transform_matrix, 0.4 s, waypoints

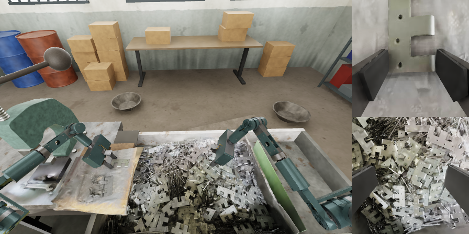R 554 -188 273, 10 32 -94, 94 -33 -1, 77. L 578 367 205, -4 -42 -90, -100 3 3, 51. Base. Camera 104 0 957, 75 1 -66, 0 -100 -2
right matrix: 0.317 0.943 0.104 0.554 0.887 -0.334 0.319 -0.188 0.335 -0.009 -0.942 0.273; gripper: 0.077
left matrix: -0.013 -0.999 -0.038 0.578 -0.905 0.028 -0.424 0.367 0.424 0.029 -0.905 0.205; gripper: 0.051
base: 0.000 0.000 0.000

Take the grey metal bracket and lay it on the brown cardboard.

right matrix: 0.316 0.943 0.104 0.554 0.888 -0.333 0.319 -0.188 0.335 -0.009 -0.942 0.273; gripper: 0.078
left matrix: -0.016 -0.999 -0.039 0.577 -0.905 0.031 -0.424 0.367 0.425 0.028 -0.905 0.206; gripper: 0.065
